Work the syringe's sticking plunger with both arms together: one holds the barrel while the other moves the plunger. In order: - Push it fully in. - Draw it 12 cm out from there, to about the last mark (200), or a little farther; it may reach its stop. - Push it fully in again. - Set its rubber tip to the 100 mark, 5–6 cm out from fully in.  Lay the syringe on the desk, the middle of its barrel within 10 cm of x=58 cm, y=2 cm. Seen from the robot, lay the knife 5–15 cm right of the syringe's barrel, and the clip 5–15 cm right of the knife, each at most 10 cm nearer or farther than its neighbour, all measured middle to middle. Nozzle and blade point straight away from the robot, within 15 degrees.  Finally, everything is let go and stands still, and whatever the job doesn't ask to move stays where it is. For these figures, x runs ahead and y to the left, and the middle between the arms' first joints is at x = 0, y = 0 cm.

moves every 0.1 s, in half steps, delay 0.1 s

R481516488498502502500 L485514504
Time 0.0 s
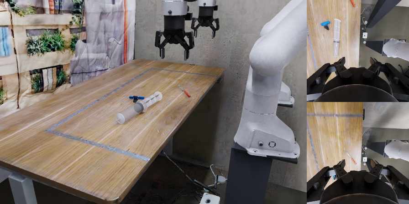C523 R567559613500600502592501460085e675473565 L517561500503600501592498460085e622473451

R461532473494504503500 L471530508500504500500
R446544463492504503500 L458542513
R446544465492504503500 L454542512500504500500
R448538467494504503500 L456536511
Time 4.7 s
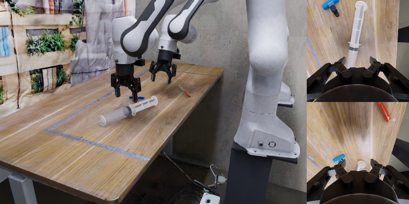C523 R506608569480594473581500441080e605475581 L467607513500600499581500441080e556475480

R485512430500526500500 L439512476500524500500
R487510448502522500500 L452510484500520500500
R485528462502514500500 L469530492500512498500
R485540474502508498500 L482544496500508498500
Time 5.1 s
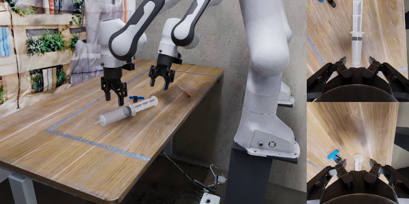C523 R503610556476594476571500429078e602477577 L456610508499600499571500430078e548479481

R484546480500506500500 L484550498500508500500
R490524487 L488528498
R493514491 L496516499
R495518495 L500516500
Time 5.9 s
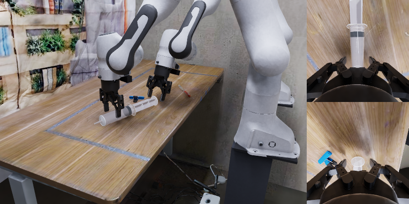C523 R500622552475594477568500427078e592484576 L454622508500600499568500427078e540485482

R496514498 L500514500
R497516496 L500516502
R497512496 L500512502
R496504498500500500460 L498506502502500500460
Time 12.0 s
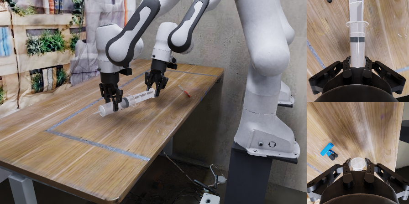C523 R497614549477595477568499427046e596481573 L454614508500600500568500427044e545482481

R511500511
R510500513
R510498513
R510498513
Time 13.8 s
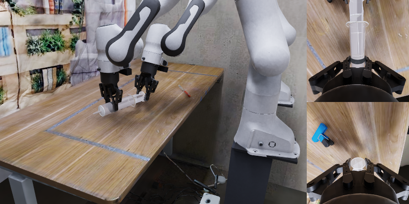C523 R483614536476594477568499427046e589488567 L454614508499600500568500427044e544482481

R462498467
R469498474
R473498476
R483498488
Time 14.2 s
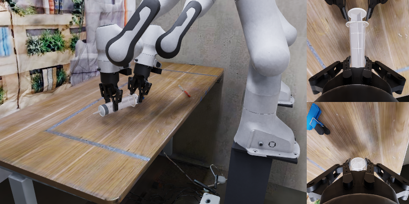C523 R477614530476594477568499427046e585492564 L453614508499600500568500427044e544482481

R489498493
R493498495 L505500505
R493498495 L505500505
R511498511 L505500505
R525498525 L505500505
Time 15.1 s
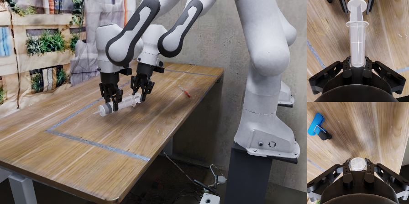C523 R481614534476594477568499427046e587489566 L454614508500600500568500427044e545482481

R520500521
R514500516
R510500513
R510500513
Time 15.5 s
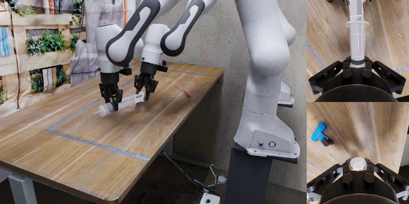C523 R484614537476594477568499427046e589487568 L454614508500600500568500427044e544482481

R510500513
R510500513
R507500511
R503500506
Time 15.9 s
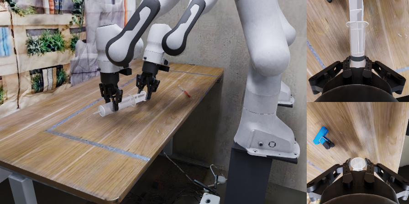C523 R486614539476594477568499427046e590486569 L454614508500600500568500427044e544482481

hold
hold
hold
R500500502502500502524
R500500502502500502524
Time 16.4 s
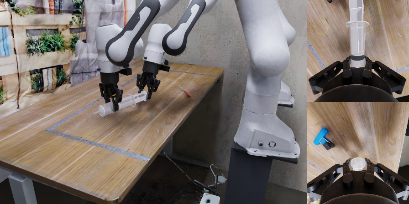C523 R487614539476594477568499427046e591486569 L454614508499600500568500427044e545482481

R500500502502500502524
R500500500500500500517
R500498498500498500508 L499500506
L499500506
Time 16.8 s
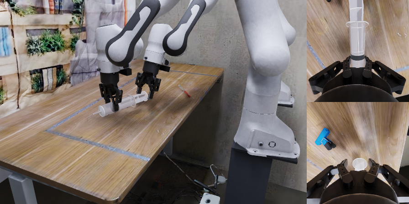C523 R486614540475594478568501426070e591486569 L454614507500600499568500427044e545482481

R501500496 L499500504
R503500494
R503500494
R501500496
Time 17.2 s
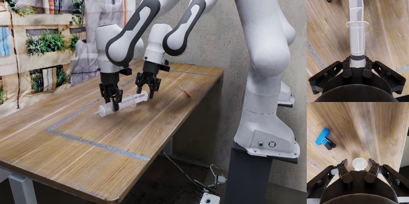C523 R486614540475594478568501427070e591486569 L454614507500600499568500427044e545482481

R501500496
R501500496
R510486503500494498515
R517474510502488496515
R529458522505482495512
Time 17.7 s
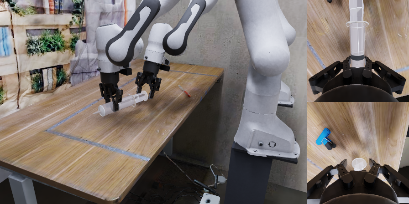C523 R487612541476594478570501429078e592485570 L454614508500600500568500427044e545482481

R535452527507480493500
R540458531507478493500 L507500525500508500490
R542464536507476495500 L516498550500518500490
R540482535505480495500 L523498570500524500490
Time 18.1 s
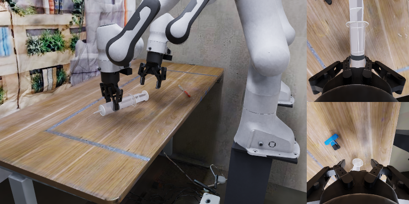C523 R494603547483596479580501440085e600479573 L455614511500600500565500424044e545482481

R538494531505484495500 L522496565498526500490
R533500526504484497500 L519496557498526500490
R535500529506484497500 L518496561498524500490
R536500533506484497500 L522498565500524500490
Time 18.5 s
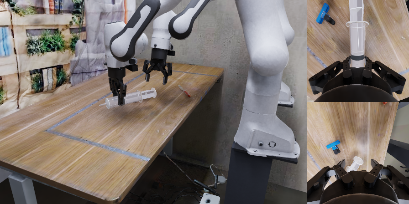C523 R501602554488597480587500450085e605475575 L459613525499600500550500413044e546482485

R536500531504484497500 L520498563500524500490
R535502529504484499500 L518498561498526500490
R536502531504484497500 L518496561498526500490
R536502531506486497500 L520496563498524500490
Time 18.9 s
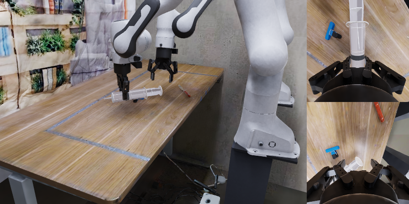C523 R508602561492598482592500461085e609473577 L464613539499600500533500406044e546483488

R534502533506484497500 L520496563500524500490
R534502533506484499500 L518498561498526500490
R536502531504486499500 L518498561498524500490
R536500531506484499500 L520498563498524500490
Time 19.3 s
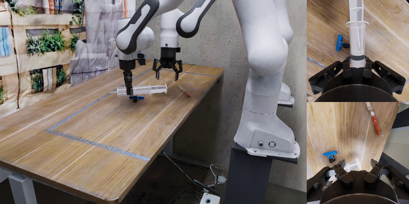C523 R516603568495599486596500471085e613471578 L468612553499600500515500401044e546484492

R536502531506484499500 L520496563500526500490
R534502533506484499500 L518496561500524500490
R534502533504484499500 L518498563498524500490
R534500533506484499500 L518498563498526500490
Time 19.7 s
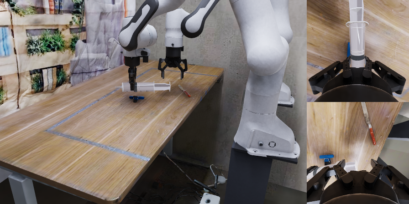C523 R523604574497599489598501482085e617470579 L473612567499600501497501400044e546487497

R534502531506486499500 L518498565498524500490
R536502533506486499500 L516496563498524500490
R534502535506484499500 L516496563498526500490
R534502533506484499500 L518496563500524500490
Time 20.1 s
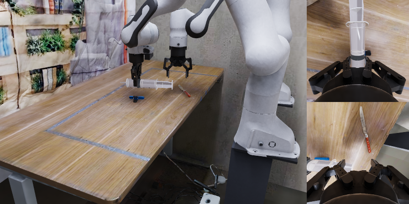C523 R530604581499600493600500493085e622468580 L477611581499600500478500402044e545491502

R536502535506484501500 L517516557500522500490
R536502535506484501500 L512530546498520500490
R532502532506486501500 L509536539498518500490
R523500523506488501500 L503532523498510500490
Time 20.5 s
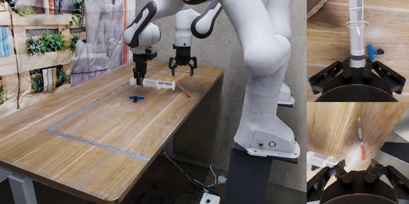C523 R537605589500600497600500504085e626467581 L481615592500600501463501407044e543496507

R518500516504490501500 L499526506500504502490
R516500514502492500500 L497526496
R513500512502494500500 L498524498500502502490
R509500509 L498518500
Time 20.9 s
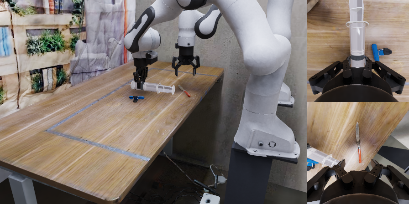C523 R541605592500600499599500511085e629467581 L482621594500600501460501408044e541500509

R507500509502496500500 L496512501
R507500509502496500500 L496512501500502500490
R507500509502496500500 L498514500
R509500507502496500500 L498516500
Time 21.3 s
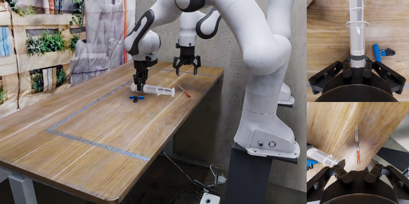C523 R543605594500600500599500513085e630466581 L482624595500600501459501409044e540501510

R505500505 L498510500
L498502500498502502532
L498502498498502502532
L496502498498502502532
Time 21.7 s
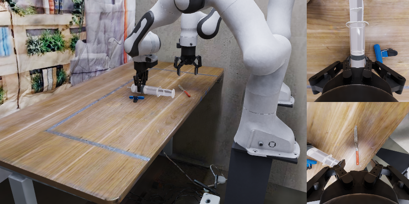C523 R544605595500600500599500514085e631466581 L482625595500600501458501409048e540502510

L496502498500500500524
L496500498500500500515
L498502498500500500506
hold
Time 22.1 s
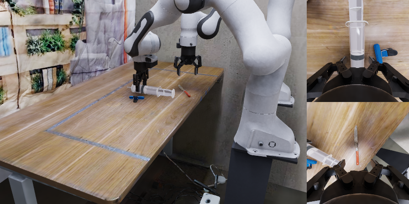C523 R544605595500600500599500515085e631466581 L482625595500600500458500409076e540503511

hold
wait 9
R500520500500498500460 L500474500
R498542498500498500460 L500448500
R498562498500498500460 L501424492
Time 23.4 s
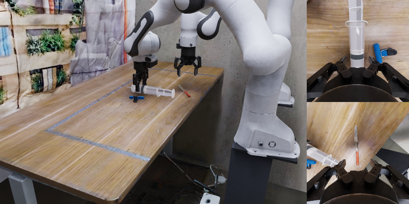C523 R544607595500600501599500515076e629467582 L481623595499600501458500409076e540501510

R498564498500500502466 L504424486
R498554498500500502477 L502438484
R498552498500498502487 L498452466500500498509
R497554496 L496458449500500498509
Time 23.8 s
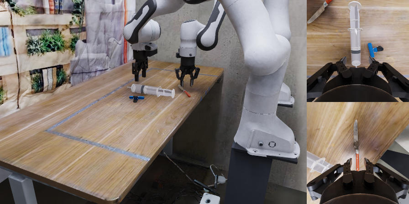C523 R544620594500600501599500516040e617470583 L481609592499600500458500409078e544493505

R494556497 L496458435500500500506
R496534498 L496458439
R498508500 L499460443
L497464441
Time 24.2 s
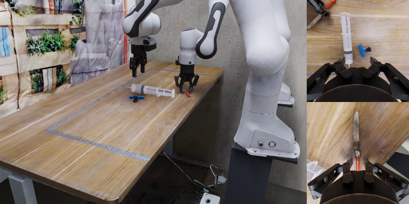C523 R543628594499600501599500516038e608474584 L479600580499600500458499409085e548486498

L499480464
R500498498498500500462 L499478464
R500498498498500500462 L499472458
R502498500500500500465 L494458435
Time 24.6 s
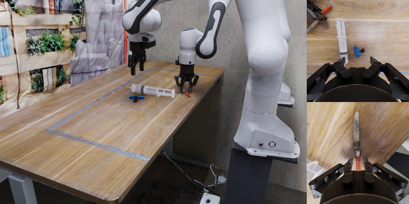C523 R543628594499600501599501516030e608474584 L478595571499600500458500409085e552481493

R504500501500500498475 L498470455
R504502501500500498485 L502478466
R504502501500500500488 L501478462
R504502501500500500488 L492460436
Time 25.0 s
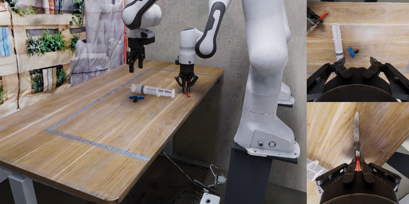C523 R543628594499600501599500516012e608474584 L477589562499600500458500409085e557476488

R502502500500500500488 L496468455
L502476466
L501476462
L494460437
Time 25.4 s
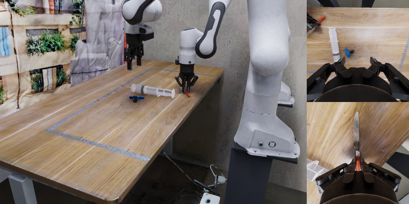C523 R543628594499600501599501516012e608474584 L476583552499600500458500409085e561473483

L496470455
L500478466
L499478462
L492460436
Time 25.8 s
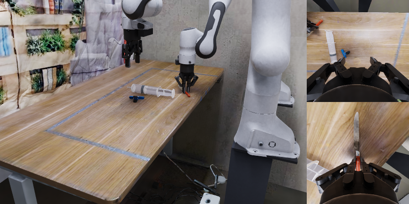C523 R543628594499600501599501516012e608474584 L474578543499600500458499409085e566470480

L497468457
L502476468
L499476462
L493464441
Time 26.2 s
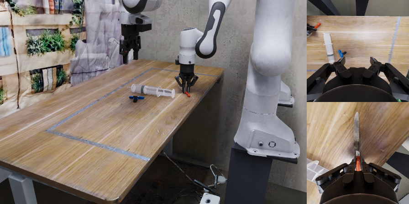C523 R543628594499600501599501516012e608474584 L473571533499600500458499409085e571469477

L497470457
L503482478
L500488482
L498480471
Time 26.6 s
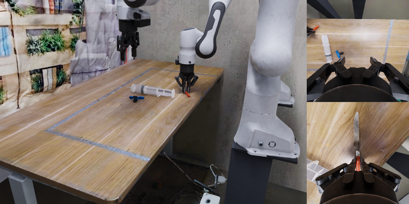C523 R543628594499600501599501516012e608474584 L472566525499600500458499409085e575467474

L499480474
L502486484
L502492488
L502492488
